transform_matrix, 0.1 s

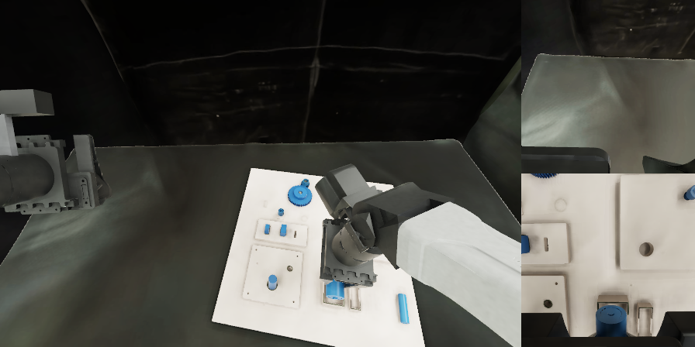R 208 -170 58, 18 -2 -98, -24 -97 -3, 29. L 334 249 215, 73 1 -69, -1 -100 -2, 74. Camera 86 -31 546, 63 -3 -78, -7 -100 -2
right matrix: 0.954 -0.240 0.181 0.208 -0.241 -0.970 -0.019 -0.170 0.180 -0.026 -0.983 0.058; gripper: 0.029
left matrix: 0.686 -0.009 0.728 0.334 -0.020 -1.000 0.007 0.249 0.727 -0.019 -0.686 0.215; gripper: 0.074

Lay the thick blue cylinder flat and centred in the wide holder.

right matrix: 0.956 -0.242 0.167 0.206 -0.241 -0.970 -0.023 -0.171 0.168 -0.018 -0.986 0.057; gripper: 0.000
left matrix: 0.686 -0.009 0.727 0.334 -0.021 -1.000 0.007 0.249 0.727 -0.019 -0.686 0.215
